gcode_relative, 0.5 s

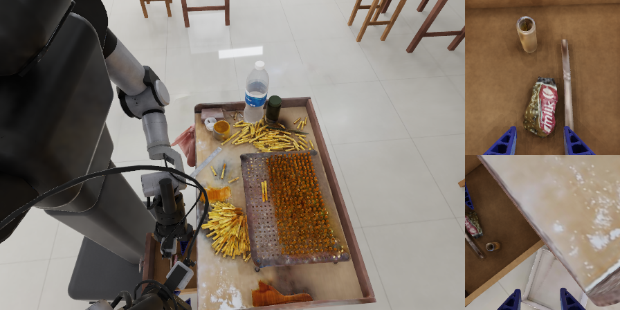R 235 -276 76, 22 37 -91, 86 -50 0, 29. L 170 -137 -103, 4 -57 -82, -100 -7 0, 35. Camera 356 -321 825, -1 53 -85, 100 2 0

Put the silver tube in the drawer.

T1 G91 G1 X-0.6 Y17.9 Z1.7 A0.0 B0.0 C0.0 S29.7
T2 G91 G1 X-2.2 Y35.6 Z51.5 A-0.1 B-0.1 C0.0 S35.7
